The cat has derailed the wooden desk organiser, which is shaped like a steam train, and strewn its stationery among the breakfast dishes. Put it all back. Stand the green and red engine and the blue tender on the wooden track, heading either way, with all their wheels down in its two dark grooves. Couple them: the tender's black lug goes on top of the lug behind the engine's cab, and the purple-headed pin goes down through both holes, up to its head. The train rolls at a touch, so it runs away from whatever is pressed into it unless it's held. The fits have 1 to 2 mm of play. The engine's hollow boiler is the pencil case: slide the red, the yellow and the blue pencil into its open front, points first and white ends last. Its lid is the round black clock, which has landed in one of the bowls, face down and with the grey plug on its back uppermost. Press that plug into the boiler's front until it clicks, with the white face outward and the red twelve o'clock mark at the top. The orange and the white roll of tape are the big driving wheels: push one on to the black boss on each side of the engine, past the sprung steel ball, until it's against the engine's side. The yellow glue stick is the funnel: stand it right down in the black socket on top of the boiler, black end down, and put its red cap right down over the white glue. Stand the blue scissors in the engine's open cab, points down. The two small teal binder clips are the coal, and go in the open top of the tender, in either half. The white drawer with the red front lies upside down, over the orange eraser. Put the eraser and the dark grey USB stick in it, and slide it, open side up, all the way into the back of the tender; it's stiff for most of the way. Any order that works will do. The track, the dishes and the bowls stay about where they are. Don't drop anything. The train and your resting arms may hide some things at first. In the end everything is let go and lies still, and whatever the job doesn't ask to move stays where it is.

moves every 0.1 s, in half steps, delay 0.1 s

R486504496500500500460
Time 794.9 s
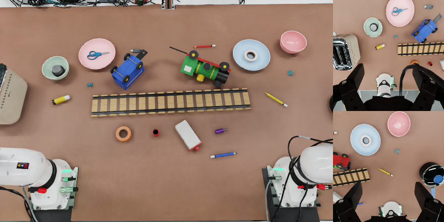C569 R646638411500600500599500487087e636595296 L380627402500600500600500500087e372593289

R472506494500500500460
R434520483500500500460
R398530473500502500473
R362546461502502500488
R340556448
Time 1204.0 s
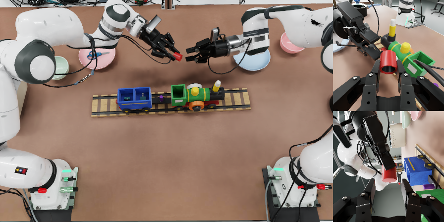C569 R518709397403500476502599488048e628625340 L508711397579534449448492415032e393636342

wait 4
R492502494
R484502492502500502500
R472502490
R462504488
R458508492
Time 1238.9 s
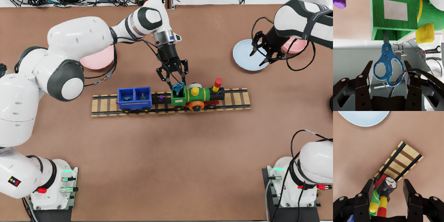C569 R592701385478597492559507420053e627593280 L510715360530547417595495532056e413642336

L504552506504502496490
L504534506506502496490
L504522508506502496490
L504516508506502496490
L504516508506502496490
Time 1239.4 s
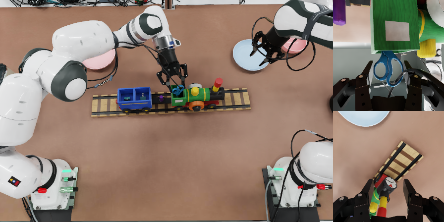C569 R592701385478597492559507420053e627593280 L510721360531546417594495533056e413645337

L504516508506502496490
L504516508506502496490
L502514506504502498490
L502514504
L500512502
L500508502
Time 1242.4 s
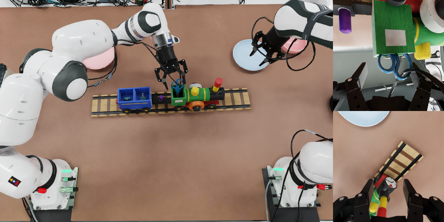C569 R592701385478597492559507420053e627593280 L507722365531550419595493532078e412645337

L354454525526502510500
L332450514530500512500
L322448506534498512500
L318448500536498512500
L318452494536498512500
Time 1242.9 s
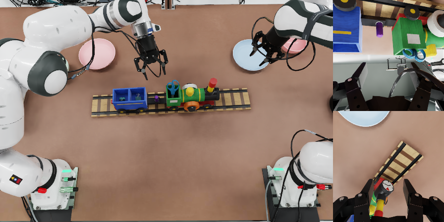C569 R592701385478597492559507420053e627593280 L482717374526564428595494530078e403627332

L320456492536498512500
L322460492536498512500
L326462494536498510500
L328464496536498510500
L328462498536498510500
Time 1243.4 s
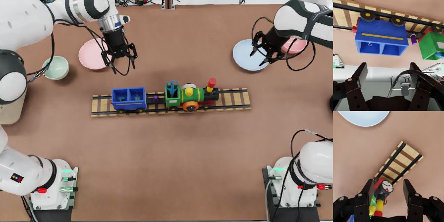C569 R592701385478597492559507420053e627593280 L449710377519581445596496528078e390607316

L332462498536498510500
L338462500536500510500
L360466499532500508500
L380470497528500506500
L416478495520500504500
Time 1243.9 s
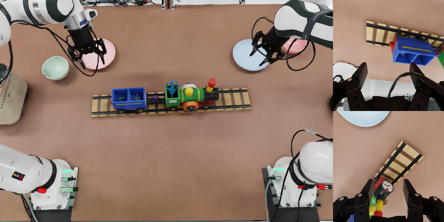C569 R592701385478597492559507420053e627593280 L418704380512592463596498528078e379596299

L442484493516500502500
L470490496510500500500
L486494496506500500500
L494496498
L496496500
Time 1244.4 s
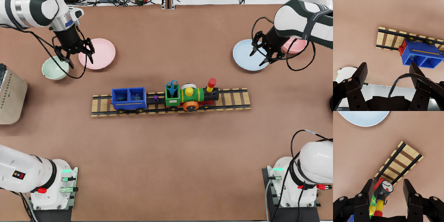C569 R592701385478597492559507420053e627593280 L409702380511594469596498528078e375594292

L498494500
L498494500
L498494500
L498494498
L498496498
hold
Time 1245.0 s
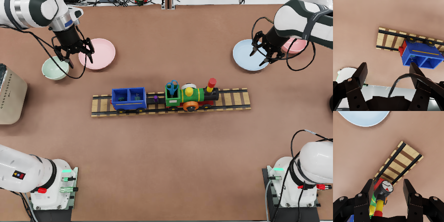C569 R592701385478597492559507420053e627593280 L408701380511595470596497528078e375594291

hold
hold
hold
hold
hold
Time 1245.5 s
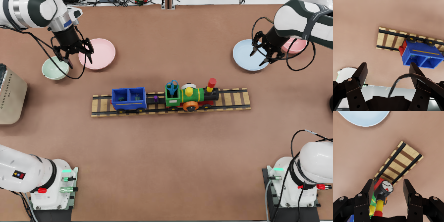C569 R592701385478597492559507420053e627593280 L408701379511595470596497528078e375594290

hold
hold
hold
hold
hold
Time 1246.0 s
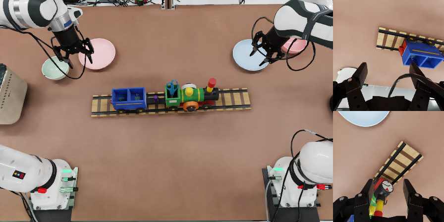C569 R592701385478597492559507420053e627593280 L408701379511595470596497528078e375594290

hold
hold
hold
hold
hold
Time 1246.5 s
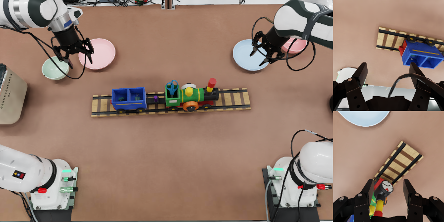C569 R592701385478597492559507420053e627593280 L408701379511595470596497528078e375594290

done
